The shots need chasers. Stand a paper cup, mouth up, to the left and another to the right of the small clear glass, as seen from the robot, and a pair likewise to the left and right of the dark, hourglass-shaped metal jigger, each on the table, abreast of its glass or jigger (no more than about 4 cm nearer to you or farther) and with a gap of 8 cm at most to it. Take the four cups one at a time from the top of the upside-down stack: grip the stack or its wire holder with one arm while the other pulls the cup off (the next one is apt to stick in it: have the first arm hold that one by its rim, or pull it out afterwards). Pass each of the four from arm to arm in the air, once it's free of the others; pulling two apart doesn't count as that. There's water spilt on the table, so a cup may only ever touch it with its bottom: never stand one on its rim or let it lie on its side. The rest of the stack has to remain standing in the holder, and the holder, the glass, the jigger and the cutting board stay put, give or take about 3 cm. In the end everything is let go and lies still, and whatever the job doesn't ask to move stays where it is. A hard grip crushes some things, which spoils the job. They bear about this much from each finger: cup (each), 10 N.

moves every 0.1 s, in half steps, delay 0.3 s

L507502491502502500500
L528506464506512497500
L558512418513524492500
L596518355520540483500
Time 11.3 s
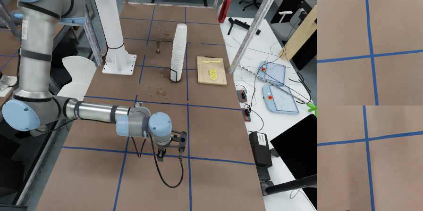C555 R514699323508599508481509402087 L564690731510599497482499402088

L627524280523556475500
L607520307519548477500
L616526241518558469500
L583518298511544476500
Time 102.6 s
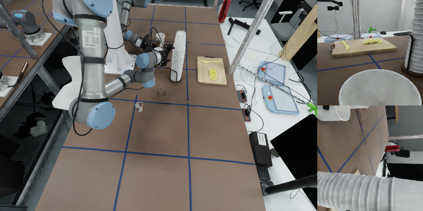C555 R531678484559538571530408524087 L509736554586537466463500407082

R500500500562538575500 L500506502
R500500500574546587500 L500504502500500500506
R500500500581552597500 L500504502500500500506
R500500500593558611500 L500504500500500500506
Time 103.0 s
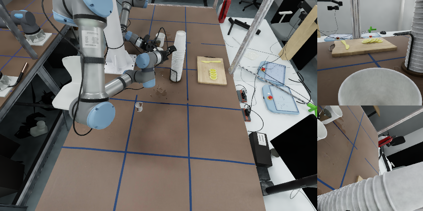C555 R531678484559538571559419494087 L509737554586537466463500407082

R502500500602564620500 L500504500500500500506
R500500500581550595500
R500500498555536568500
R500500500533520540500
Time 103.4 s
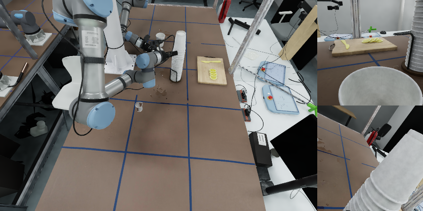C555 R531678484559538571579456458087 L509737554586537466463500407086

R500502500517510520500
R500502500507504509500
hold
hold
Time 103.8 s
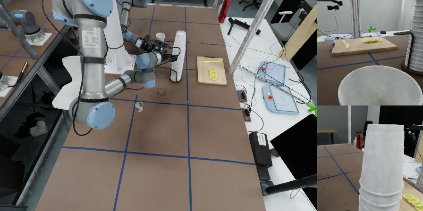C555 R531678484559537571577498437087 L509738554586537466463500407088

hold
hold
hold
L489494505501506504500
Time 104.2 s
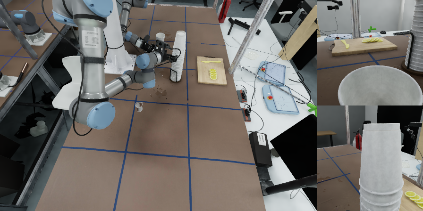C555 R531678484559538571577500436087 L509738554586537466463500407088

L460476517505522509500
L421444532510544517500
L384406543513564521500
L369378545510572519500
L382378539508566515500
L415404527503548510500
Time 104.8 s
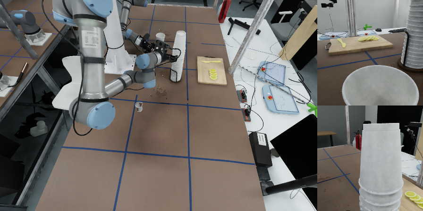C555 R531678484559538571577500436087 L506735556582541460456501410088

L445436515501530504500
L471464508500516502500
L484482504500508500500
L492492501
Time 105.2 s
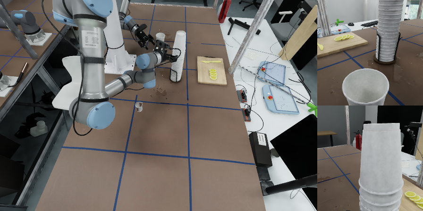C555 R531678484559538571577500436087 L492722561566548442434500425088

L494496501
hold
hold
hold
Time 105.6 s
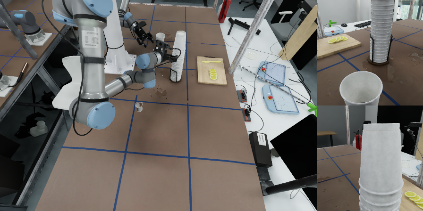C555 R531678484559538571577500436087 L490719561563548439430500428088

hold
hold
hold
L514492482496500501500
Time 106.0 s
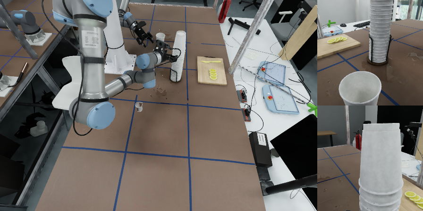C555 R531678484559538571577500436087 L489719561562548439430500429088

L548464435486502500500
L600416370471508496500
L659348306456514489500
L642360331462514489500
L677296302453520482500
L633336356466516484500
L657276337459522475500
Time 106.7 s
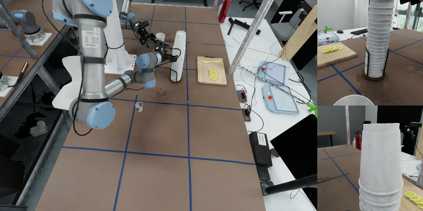C555 R531678484559538571577500436087 L499710548561541433428494431088

L618322380469518478500
L633272370466522470500
L599324407475516475500
L599302409474518471500
